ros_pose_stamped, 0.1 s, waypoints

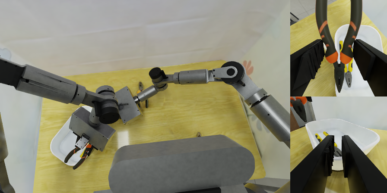R 300 200 73, -33 91 -25, 94 34 0, 12. L 178 257 138, -34 44 -83, 63 76 15, 47. Camera 82 40 824, 37 -4 -93, -11 -99 0
right_pose: {position: {x: 0.2996, y: 0.2002, z: 0.0729}, orientation: {x: -0.454, y: -0.648, z: -0.351, w: 0.500}}
right_gripper: {position: 0.0120}
left_pose: {position: {x: 0.1779, y: 0.2574, z: 0.1382}, orientation: {x: -0.305, y: -0.906, z: -0.163, w: 0.244}}
left_gripper: {position: 0.0471}

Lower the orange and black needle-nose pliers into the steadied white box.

right_pose: {position: {x: 0.2988, y: 0.1992, z: 0.0703}, orientation: {x: -0.453, y: -0.655, z: -0.349, w: 0.493}}
right_gripper: {position: 0.0124}
left_pose: {position: {x: 0.2411, y: 0.2969, z: 0.1198}, orientation: {x: -0.303, y: -0.903, z: -0.175, w: 0.250}}
left_gripper: {position: 0.0016}
